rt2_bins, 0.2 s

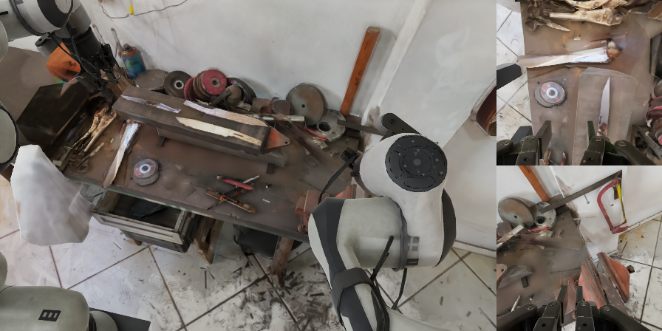R 428 -228 327, 50 -8 -86, -47 -86 -19, 13. L 604 468 291, -1 -16 -99, 100 -5 0, 44. Camera 0 -55 957, 53 11 -84, 20 -98 0

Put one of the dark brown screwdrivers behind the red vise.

0 137 145 121 135 126 114 217 115 130 133 128 128 128 127
